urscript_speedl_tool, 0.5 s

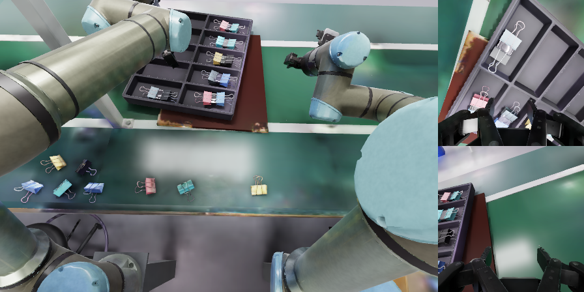R 290 571 590, 1 78 63, 94 20 -27, 73. L -153 541 603, 18 97 17, -33 -10 94, 55. Camera 748, 1 90 44, 100 -1 0

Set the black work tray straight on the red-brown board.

speedl(in_tool([-0.006, 0.115, -0.167, 0.00, 0.00, 0.00]), a=5) # right
rq_move(42) # right
speedl(in_tool([-0.058, 0.203, 0.137, 0.21, 0.26, 0.70]), a=5) # left
rq_move(130) # left
